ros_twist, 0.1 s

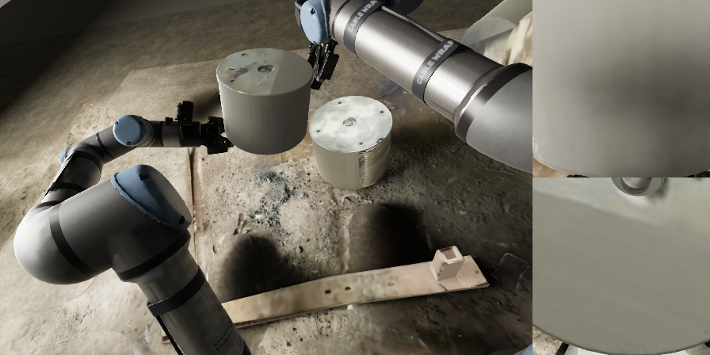R 691 -108 361, 3 49 -87, 100 -8 -1, 88. L 700 122 242, -5 -94 -34, -100 6 0, 56. Camera -2 0 848, 65 9 -76, -15 -96 -24

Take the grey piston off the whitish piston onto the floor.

right_twist: {linear: {x: 0.000, y: 0.009, z: 0.001}, angular: {x: 0.00, y: 0.00, z: 0.00}}
right_gripper: {position: 0.088}
left_twist: {linear: {x: 0.000, y: 0.011, z: 0.000}, angular: {x: 0.00, y: 0.00, z: 0.00}}
left_gripper: {position: 0.056}
